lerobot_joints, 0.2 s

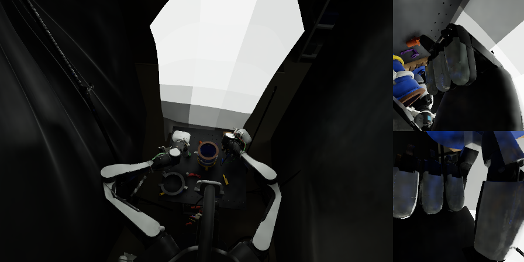R joints -13 -102 110 -60 -72 53, 613 -139 45, 62 42 -66, -45 88 14, 9, tips 40 89 65, 41 54 70, 22 74 4, 36 74 -10, 49 73 -28. L joints 16 -61 56 81 48 -28, 492 139 92, 7 -34 -94, 98 18 1, 41, tips 23 -104 85, 23 -36 87, 23 -73 23, 40 -70 13, 57 -68 2. Camera -108 38 1168, 56 4 -83, 11 -99 3
{"right_j1.pos": -12.9, "right_j2.pos": -101.8, "right_j3.pos": 109.8, "right_j4.pos": -59.8, "right_j5.pos": -72.0, "right_j6.pos": 53.3, "right_grip.pos": 10, "right_thumb_x.pos": 39.5, "right_thumb_y.pos": 89.1, "right_thumb_z.pos": 65.0, "right_index_x.pos": 40.7, "right_index_y.pos": 54.2, "right_index_z.pos": 70.2, "right_middle_x.pos": 22.2, "right_middle_y.pos": 74.1, "right_middle_z.pos": 4.0, "right_ring_x.pos": 36.3, "right_ring_y.pos": 73.5, "right_ring_z.pos": -10.5, "right_little_x.pos": 48.7, "right_little_y.pos": 72.9, "right_little_z.pos": -27.9, "left_j1.pos": 15.7, "left_j2.pos": -61.3, "left_j3.pos": 55.7, "left_j4.pos": 80.6, "left_j5.pos": 47.7, "left_j6.pos": -28.4, "left_grip.pos": 43, "left_thumb_x.pos": 22.7, "left_thumb_y.pos": -104.0, "left_thumb_z.pos": 85.3, "left_index_x.pos": 22.9, "left_index_y.pos": -36.5, "left_index_z.pos": 86.6, "left_middle_x.pos": 23.3, "left_middle_y.pos": -72.7, "left_middle_z.pos": 22.8, "left_ring_x.pos": 39.5, "left_ring_y.pos": -70.1, "left_ring_z.pos": 12.5, "left_little_x.pos": 56.7, "left_little_y.pos": -67.6, "left_little_z.pos": 2.0}

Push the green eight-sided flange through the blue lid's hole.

{"right_j1.pos": -5.7, "right_j2.pos": -95.9, "right_j3.pos": 104.2, "right_j4.pos": -50.2, "right_j5.pos": -77.9, "right_j6.pos": 50.6, "right_grip.pos": 0, "right_thumb_x.pos": 39.5, "right_thumb_y.pos": 89.1, "right_thumb_z.pos": 65.0, "right_index_x.pos": 40.7, "right_index_y.pos": 54.2, "right_index_z.pos": 70.2, "right_middle_x.pos": 22.2, "right_middle_y.pos": 74.1, "right_middle_z.pos": 4.0, "right_ring_x.pos": 36.3, "right_ring_y.pos": 73.5, "right_ring_z.pos": -10.5, "right_little_x.pos": 48.7, "right_little_y.pos": 72.9, "right_little_z.pos": -27.9, "left_j1.pos": 21.1, "left_j2.pos": -65.0, "left_j3.pos": 58.3, "left_j4.pos": 85.9, "left_j5.pos": 47.3, "left_j6.pos": -35.0, "left_grip.pos": 50, "left_thumb_x.pos": 22.7, "left_thumb_y.pos": -103.9, "left_thumb_z.pos": 85.3, "left_index_x.pos": 22.9, "left_index_y.pos": -36.6, "left_index_z.pos": 86.6, "left_middle_x.pos": 23.3, "left_middle_y.pos": -72.7, "left_middle_z.pos": 22.8, "left_ring_x.pos": 39.5, "left_ring_y.pos": -70.1, "left_ring_z.pos": 12.5, "left_little_x.pos": 56.7, "left_little_y.pos": -67.6, "left_little_z.pos": 2.0}
